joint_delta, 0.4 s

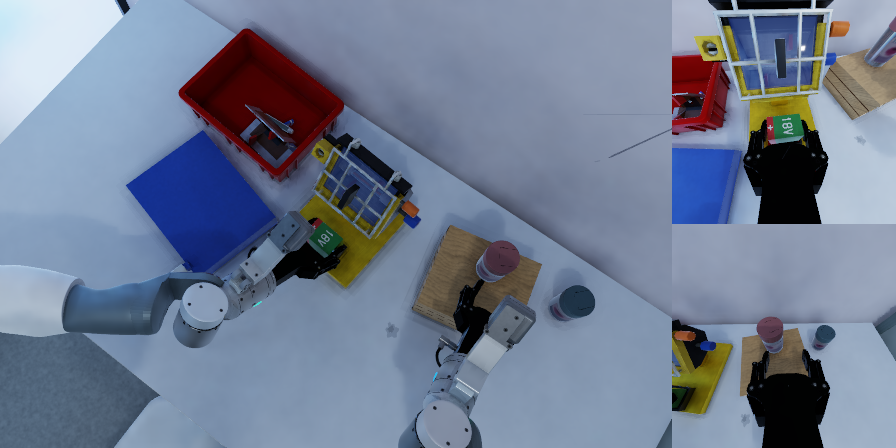R joints 92 50 -112 -92 107 4 -36, 645 -243 142, 85 5 -52, 5 -100 -1, 61. L joints -50 26 71 -92 -76 20 51, 585 31 69, 83 -17 -54, -20 -98 -1, 58. Camera 383 -143 1030, 23 17 -96, 60 -80 0

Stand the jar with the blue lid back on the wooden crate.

R473580506537434515633501 L504499504504506494496460
